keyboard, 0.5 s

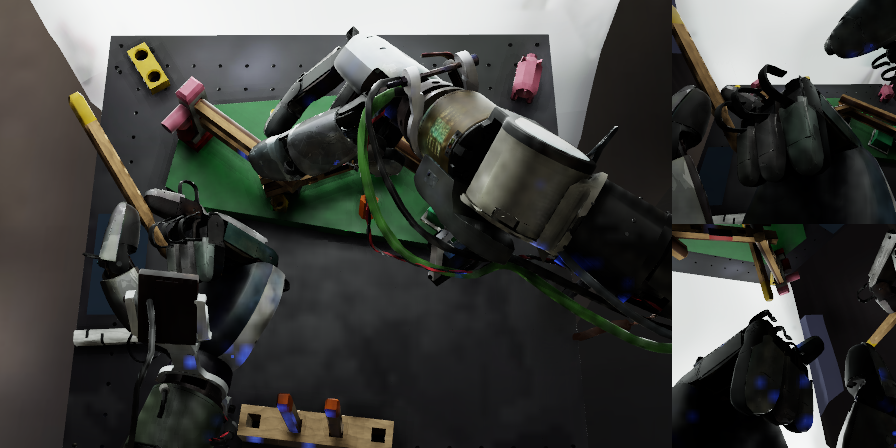R -68 616 319, -99 8 13, -15 -48 -86, 22, tips 40 94 65, 43 47 71, 23 74 2, 36 73 -13, 47 71 -29. L -175 643 276, -68 4 73, 71 30 64, 9, tips 35 -89 74, 32 -51 76, 25 -73 17, 41 -70 5, 56 -67 -8. Camera 854, -3 93 37, 100 3 0

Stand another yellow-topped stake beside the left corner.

R> z7 L> d2 f2 w16 i8 e3 j19 x9
